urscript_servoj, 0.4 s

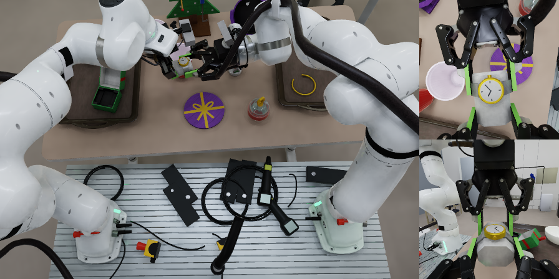R joints 44 11 -17 -126 103 95 -138, 400 79 198, -26 97 0, 97 26 0, 59. L joints -29 -21 -3 -136 -16 125 52, 390 120 205, 6 -23 -97, -97 -26 0, 51. Camera -223 25 1105, 38 -1 -93, -6 -100 -1
servoj([0.7687, 0.1921, -0.2933, -2.1952, 1.7894, 1.6541, -2.4107]) # right
rq_move(85) # right
servoj([-0.5115, -0.3739, -0.0565, -2.3741, -0.2764, 2.1854, 0.9086]) # left
rq_move(107) # left

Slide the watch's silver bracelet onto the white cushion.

servoj([0.7806, 0.2018, -0.2791, -2.1827, 1.8096, 1.6747, -2.4089]) # right
rq_move(201) # right
rq_move(225) # left
